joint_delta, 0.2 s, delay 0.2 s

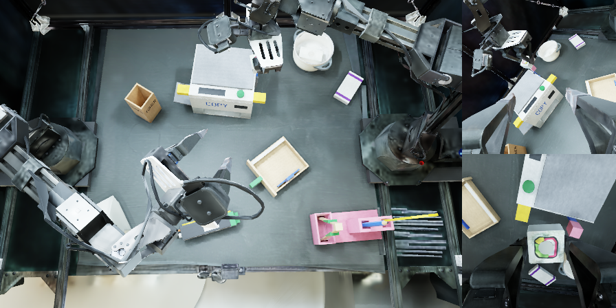R joints -24 11 -15 5 89 -32, 156 -74 235, -4 8 -100, 99 17 -3, 37. L joints -37 14 -17 71 93 -56, -88 22 375, 77 -55 -33, -64 -59 -49, 58. Camera -236 -4 906, 25 0 -97, -1 -100 0

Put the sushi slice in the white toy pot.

R446475538472484642463 L500500500500500500501
